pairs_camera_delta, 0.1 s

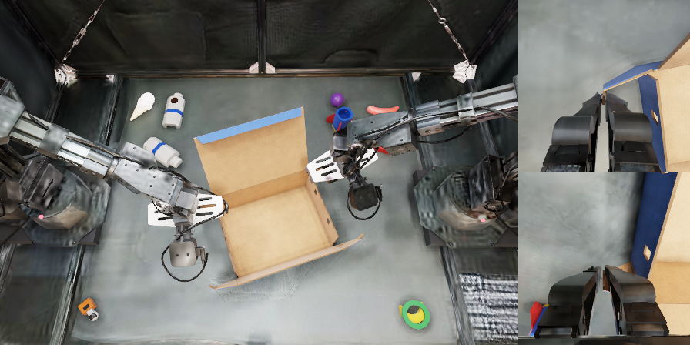R 170 8 839, -2 35 94, -94 31 -14, 2. L -142 103 802, 2 34 94, 99 -12 2, 2. Camera 828, -2 -43 -90

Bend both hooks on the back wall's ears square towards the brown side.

R: position x=-2 y=+5 z=-1 rotation rx=+1.6 ry=+4.3 rz=+6.9 grip=-2 | L: position x=+6 y=+4 z=-1 rotation rx=+0.7 ry=-5.1 rz=-8.2 grip=-2
